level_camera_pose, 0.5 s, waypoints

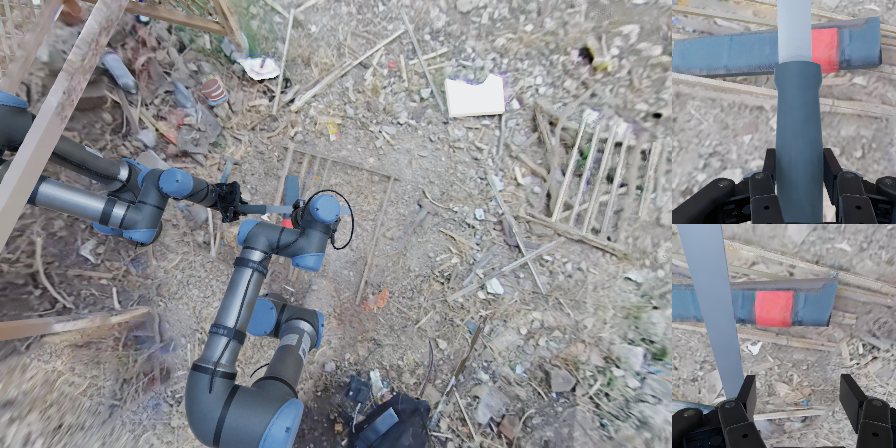R -139 1081 221, -38 92 4, 0 4 -100, 62. L -323 1141 296, 37 93 -1, -2 0 -100, 35. Camera 1294, 0 98 21, 100 0 0
R465770305462592504500504400062 L419785324537593499498500400035

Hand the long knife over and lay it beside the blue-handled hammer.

R495775284474597499529507405057 L409791321531593520553500415000
